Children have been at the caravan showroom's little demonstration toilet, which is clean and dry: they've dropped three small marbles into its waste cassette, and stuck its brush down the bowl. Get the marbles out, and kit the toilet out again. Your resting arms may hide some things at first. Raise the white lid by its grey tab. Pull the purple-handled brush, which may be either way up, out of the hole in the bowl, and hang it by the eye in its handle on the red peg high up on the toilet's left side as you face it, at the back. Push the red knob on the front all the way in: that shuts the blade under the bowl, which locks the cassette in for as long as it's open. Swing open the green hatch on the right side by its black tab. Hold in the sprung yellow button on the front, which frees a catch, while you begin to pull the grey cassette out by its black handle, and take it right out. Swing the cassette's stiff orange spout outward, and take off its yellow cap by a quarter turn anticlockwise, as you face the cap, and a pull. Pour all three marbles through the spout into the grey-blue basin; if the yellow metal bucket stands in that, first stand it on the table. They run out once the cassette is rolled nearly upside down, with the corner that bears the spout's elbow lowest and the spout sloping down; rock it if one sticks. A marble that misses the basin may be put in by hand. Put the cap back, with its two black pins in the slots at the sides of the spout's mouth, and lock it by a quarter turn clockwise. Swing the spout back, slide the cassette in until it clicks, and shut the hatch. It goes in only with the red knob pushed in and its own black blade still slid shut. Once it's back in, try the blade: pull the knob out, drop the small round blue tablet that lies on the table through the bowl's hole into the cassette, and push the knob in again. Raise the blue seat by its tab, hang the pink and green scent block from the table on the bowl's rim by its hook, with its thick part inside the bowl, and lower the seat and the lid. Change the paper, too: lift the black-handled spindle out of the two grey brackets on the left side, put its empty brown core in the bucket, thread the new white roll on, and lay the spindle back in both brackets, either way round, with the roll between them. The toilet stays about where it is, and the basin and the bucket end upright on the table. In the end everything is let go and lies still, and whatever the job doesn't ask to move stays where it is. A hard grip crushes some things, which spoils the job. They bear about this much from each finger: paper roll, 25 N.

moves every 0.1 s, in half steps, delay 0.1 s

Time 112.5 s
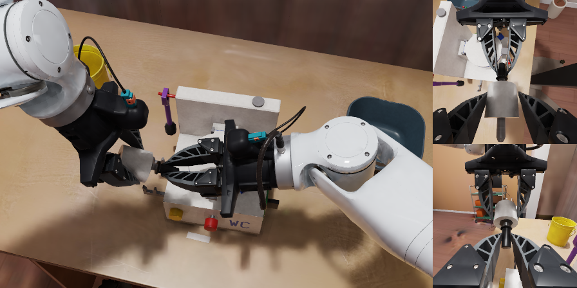C558 R480649332403522505506500600015e582612262 L471646332534594498494500400055e379580296

hold
hold
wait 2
L490484501
L480468501
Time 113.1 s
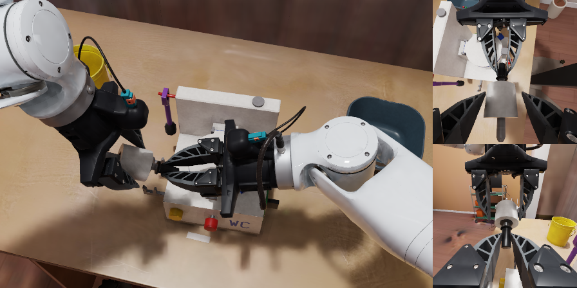C558 R480649332403522505506500600015e582612262 L470645331534594498494500400062e379580295

L455458509
L438456514
R495502497493512498490 L419470523502498500506
R490506494488524495490 L408486528502498500506
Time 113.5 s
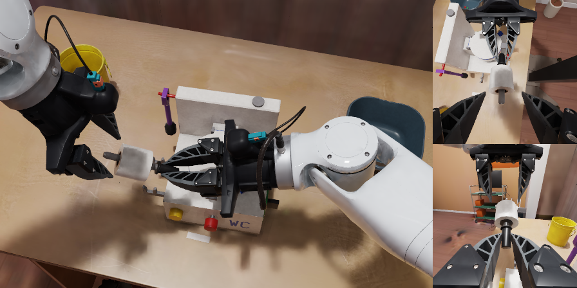C558 R480649332403523507508500600015e583612261 L461638333534594497493500400063e375578290

R481512482482540494490 L419496523500496500506
R476516477476554494490 L435496519
R474520470472558497490 L466498511
R473518474471560499490 L487498505
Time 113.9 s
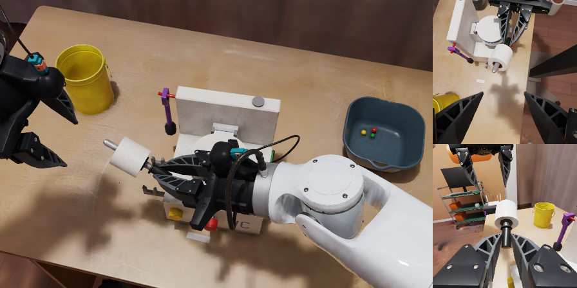C558 R478652332412531537542513590015e587614253 L446636337534594498494500400070e370579282

R474524480471560501490
R473524482472560505490e464572487
R472528487473560507490e445588494
R473528490474560511490
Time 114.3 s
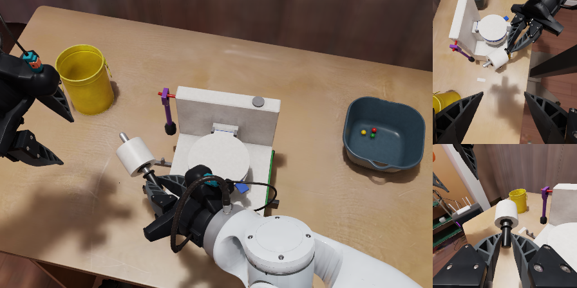C558 R475657331434540563575526561014e585621249 L446636337534594498495500400070e369579282

R474532496475562515490
R475536500477562516490
R477544506477560516490
R480548511478562518490
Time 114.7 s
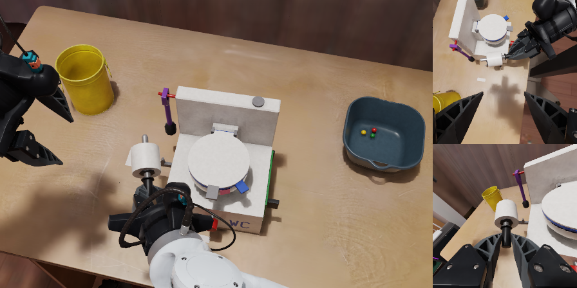C558 R472665332469550581591541509014e566640251 L446636337534594498494500400070e369579282

R483542515486540512490e412548487 Le500488498
R485540514495514505490e450528484 Le500488498
R496526509
R500510500
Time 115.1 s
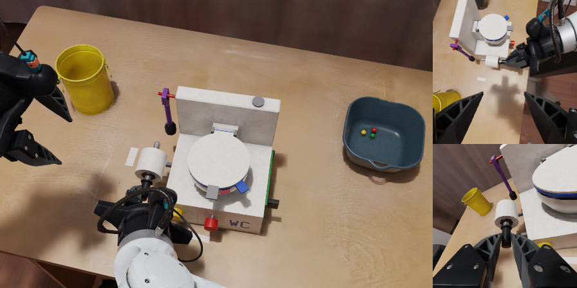C558 R470673335485555582587547484014e551648250 L445636337534594498495500400070e369578281

hold
hold
hold
hold
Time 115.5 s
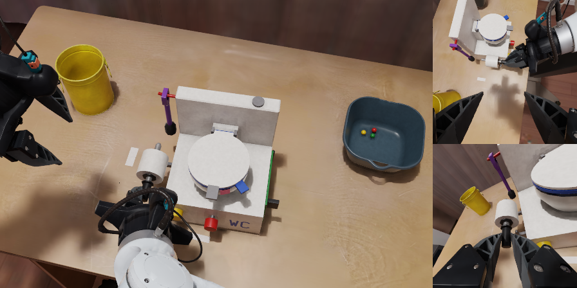C558 R470674335486555582587547484014e550649250 L445636337534594498495500400070e369578281

hold
R498502500
R498506500
R500512500
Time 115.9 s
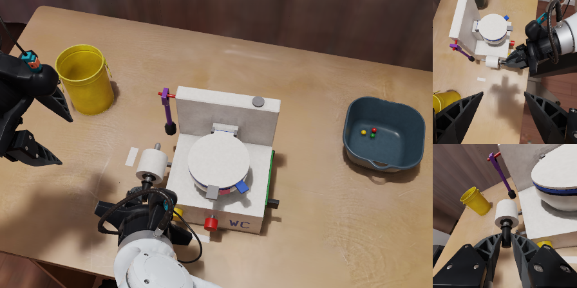C558 R470674335485555582587547484014e550649249 L445636337534594498495500400070e369578281

R500516500
R500516500
R500516498
R500518498
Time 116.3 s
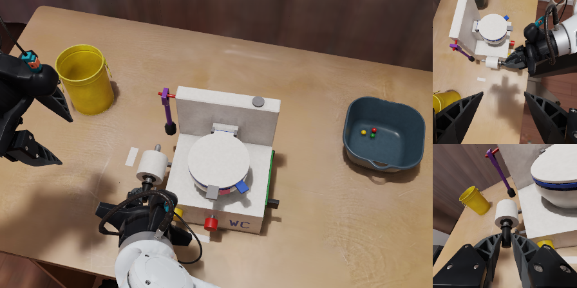C558 R469675335485555582586548484014e550649249 L445636337534594498495500400070e369578281

R500516498
R500516500
R500518500e497506486
R501518498e497506486
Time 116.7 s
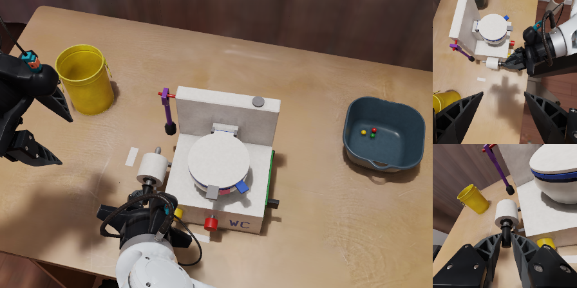C558 R469678335485555582586548484014e550649248 L445636337534594498495500400070e369578281

R501518498
R500516500
R500516500
R500512500
